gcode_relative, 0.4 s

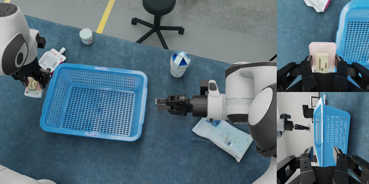R 397 -62 115, -13 97 -19, 3 -19 -98, 44. L 349 373 158, -15 3 -99, 14 -99 -5, 45. Camera 18 -76 1033, 40 10 -91, 24 -97 0

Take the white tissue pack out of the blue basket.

T1 G91 G1 X0.0 Y0.0 Z0.0 A0.0 B0.0 C0.0 S44.0
T2 G91 G1 X17.3 Y43.9 Z2.1 A-1.0 B0.0 C-2.0 S5.3
